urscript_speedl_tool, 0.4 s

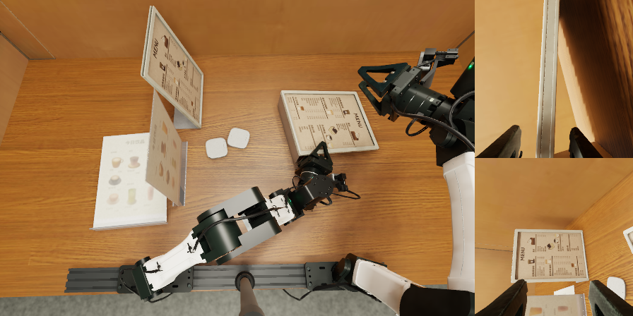R 262 448 332, -60 33 73, 44 90 -4, 44. L 243 721 289, 37 15 92, -28 96 -5, 34. Camera 793, 0 94 34, 100 0 0

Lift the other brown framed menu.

speedl(in_tool([0.000, 0.000, 0.000, 0.00, 0.00, 0.00]), a=5) # right
rq_move(133) # right
speedl(in_tool([0.000, 0.000, 0.000, 0.00, 0.00, 0.00]), a=5) # left
rq_move(159) # left
